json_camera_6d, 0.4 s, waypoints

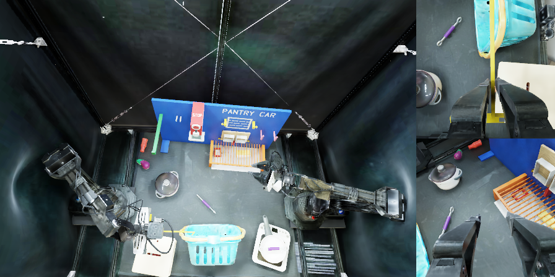R 192 135 1063, -83 -18 53, 49 -69 53, 31. L -183 351 921, 54 35 77, -3 92 -39, 4. Camera 1244, 5 -44 -89
{"right": {"position": [0.192, 0.135, 1.063], "rotation": [-0.273, -0.698, -0.662, 0.492, -0.692, 0.528], "gripper": 0.031}, "left": {"position": [-0.183, 0.351, 0.921], "rotation": [0.842, -0.193, -0.504, -0.025, 0.918, -0.395], "gripper": 0.004}}

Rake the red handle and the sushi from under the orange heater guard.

{"right": {"position": [0.163, 0.141, 1.030], "rotation": [-0.228, -0.574, -0.787, 0.349, -0.802, 0.484], "gripper": 0.030}, "left": {"position": [-0.152, 0.294, 0.940], "rotation": [0.699, -0.214, -0.683, -0.040, 0.941, -0.336], "gripper": 0.000}}
